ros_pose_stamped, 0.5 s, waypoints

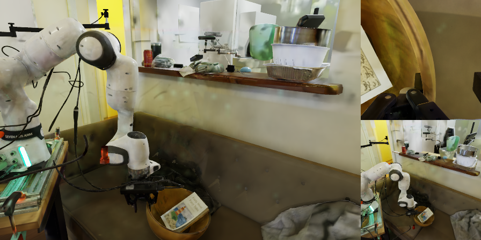R 408 -122 111, 3 0 -100, -97 25 -3, 55. Camera 312 -950 780, 29 91 -31, 95 -30 0
pose: {position: {x: 0.4075, y: -0.1217, z: 0.1109}, orientation: {x: -0.611, y: 0.792, z: -0.009, w: 0.010}}
gripper: {position: 0.0552}

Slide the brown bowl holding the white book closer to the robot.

pose: {position: {x: 0.4024, y: -0.1226, z: 0.1160}, orientation: {x: -0.609, y: 0.793, z: -0.005, w: 0.004}}
gripper: {position: 0.0550}
